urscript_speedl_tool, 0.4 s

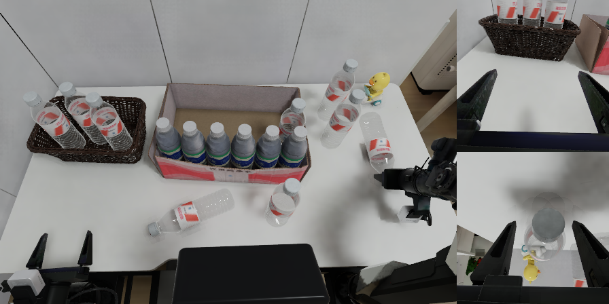R 438 672 305, 2 86 50, -100 1 2, 62. L -350 595 126, -5 2 100, 100 -6 5, 92. Camera 708, 0 87 49, 100 0 0

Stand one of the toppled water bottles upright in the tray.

speedl(in_tool([0.001, 0.000, -0.002, -0.01, 0.00, 0.01]), a=5) # right
rq_move(198) # right
speedl(in_tool([0.000, 0.000, 0.000, 0.00, 0.00, 0.00]), a=5) # left
rq_move(0) # left
